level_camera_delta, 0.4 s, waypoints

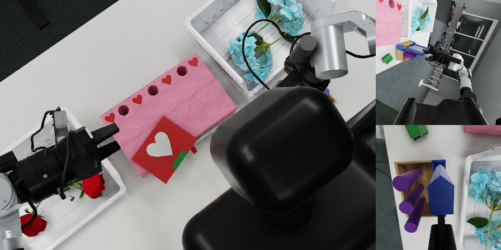R 297 1165 346, -1 100 -1, -67 0 74, 5. L -153 929 149, 82 28 50, 9 -92 38, 62. Camera 1354, 0 98 19, 100 0 0

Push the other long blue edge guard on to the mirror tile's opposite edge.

R501509499500500500495 L500500500500500500501
